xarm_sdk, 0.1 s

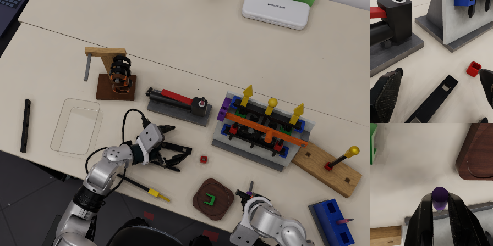R 244 -142 50, 31 15 -94, 8 98 18, 16. L 334 74 49, 64 -69 -34, -69 -71 14, 82. Camera 75 -34 922, 34 12 -93, 32 -95 0
right.set_servo_cartesian([244.3, -142.1, 50.5, 169.2, 16.8, 172.2])
right.set_gripper_position(163)
left.set_servo_cartesian([333.5, 73.7, 49.2, 157.9, -68.7, -23.7])
left.set_gripper_position(850)

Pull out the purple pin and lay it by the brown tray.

right.set_servo_cartesian([236.8, -155.7, 30.1, 179.2, 20.3, 178.6])
right.set_gripper_position(4)
